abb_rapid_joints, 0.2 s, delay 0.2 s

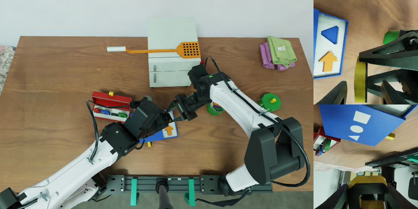R joints 20 104 72 -62 -49 77, 254 -27 144, -28 69 -66, -88 -46 -11, 35. L joints -45 71 45 -20 6 -72, 237 -1 166, 41 -55 -73, 27 -69 67, 35. Camera 67 33 794, 34 -1 -94, 0 -100 1
T_ROB_R: MoveAbsJ [20.2,103.5,72.3,-61.7,-48.6,77.3], vmax, fine, tool0;
T_ROB_R: g_MoveTo 35.3;
T_ROB_L: MoveAbsJ [-44.8,71.0,44.6,-20.4,6.4,-71.8], vmax, fine, tool0;
T_ROB_L: g_MoveTo 35.4;

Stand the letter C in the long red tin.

T_ROB_R: g_MoveTo 28.7;
T_ROB_L: MoveAbsJ [-44.9,71.9,43.4,-18.2,6.6,-71.5], vmax, fine, tool0;
T_ROB_L: g_MoveTo 36.3;
